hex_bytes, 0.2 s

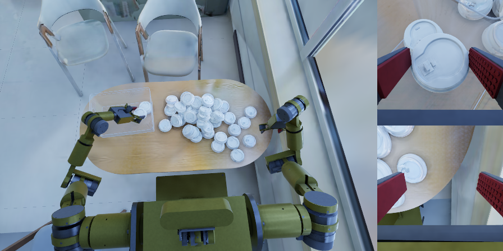R 433 1094 349, 1 100 -2, 100 -1 1, 83. L -301 1152 487, 44 80 41, 69 -1 -72, 70. Camera 1234, -1 94 33, 100 1 0

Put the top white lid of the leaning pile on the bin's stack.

8008008008008008000008FB737906800800800468
